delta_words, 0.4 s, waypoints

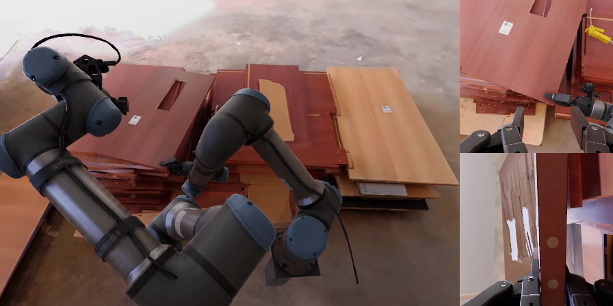R -341 1002 628, -98 3 21, 1 100 -6, 19. L -370 556 547, -3 88 47, 100 -1 8, 49. Camera 1201, -1 82 57, 100 2 0

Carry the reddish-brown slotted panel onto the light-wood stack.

R right 138 up 68 away 53 tipnear 4 cw 17 tipright 2 close 19 L left 1 away 1 tipaway 2 cw 7 tipright 2 close 1
